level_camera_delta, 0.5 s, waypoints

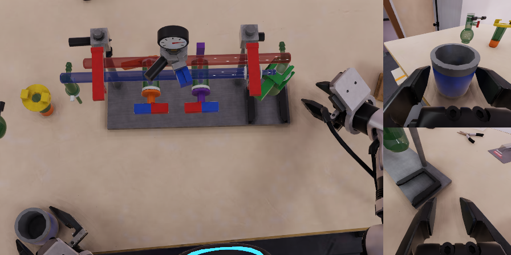R 222 884 322, -62 53 58, 68 0 73, 39. L -262 897 85, -72 17 67, 68 -1 74, 73. Camera 927, 0 96 28, 100 0 0

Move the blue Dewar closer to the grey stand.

R500500500500500500501 L500500500500500500443
